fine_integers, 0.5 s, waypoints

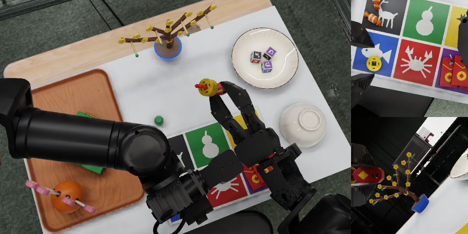R 404 -63 166, 87 50 0, -38 66 -64, 28. L 173 6 74, 1 -4 -100, -86 -50 2, 48. Camera 150 39 877, 26 0 -96, -1 -100 0
40353,-6301,16630,-9003,12916,-1392,2787,17263,610,7382,26934,-15461,417,4806

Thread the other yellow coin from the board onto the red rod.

40348,-6280,16632,-9009,12908,-1400,0,16099,637,6305,27106,-15669,-4,4846
